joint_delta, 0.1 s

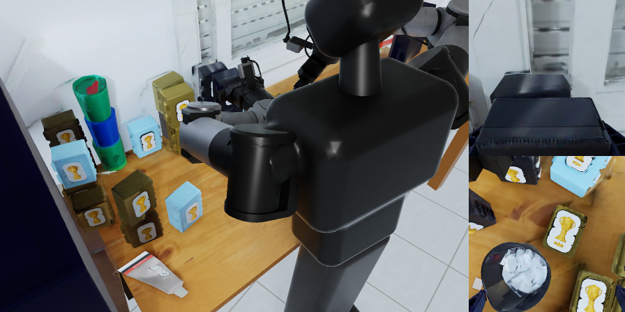R joints -56 -79 38 -130 -75 75 -51, 384 -193 258, 41 22 -88, 46 -89 0, 103. L joints -74 17 -88 -85 -21 89 -19, 545 -39 248, 100 -1 -5, -1 -100 0, 90. Camera -360 473 992, 59 -35 -73, -50 -86 0

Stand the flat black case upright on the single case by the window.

L502499498503497498497460
